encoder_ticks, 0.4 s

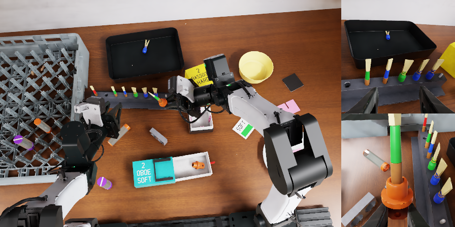R joints 16 107 65 -16 -55 -50, 357 -1 126, 7 87 -48, 100 -9 -2, 19. L joints -3 79 18 43 20 -8, 359 165 138, 87 -40 -29, -34 -91 26, 39. Camera 21 11 915, 36 -2 -93, -8 -100 -1
2231,3264,2788,1871,1425,1479,19,2016,2951,2254,2537,2277,1957,39

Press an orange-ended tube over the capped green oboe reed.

2231,3264,2788,1871,1425,1478,15,2162,2888,2317,2390,2327,2084,39
